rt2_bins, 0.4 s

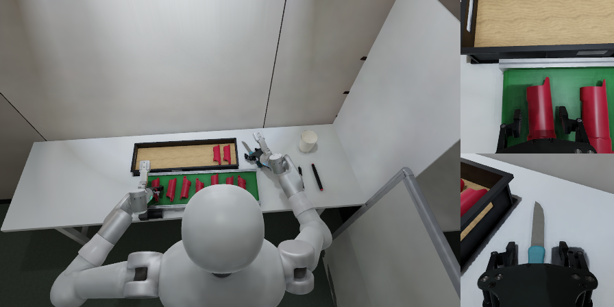R 643 -180 15, 68 36 -64, 46 -89 0, 60. L 435 311 61, 61 1 -79, 5 -100 3, 53. Camera -149 -12 1237, 54 -4 -84, -5 -100 1

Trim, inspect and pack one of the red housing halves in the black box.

0 128 128 128 128 128 128 40 128 128 123 128 128 128 66
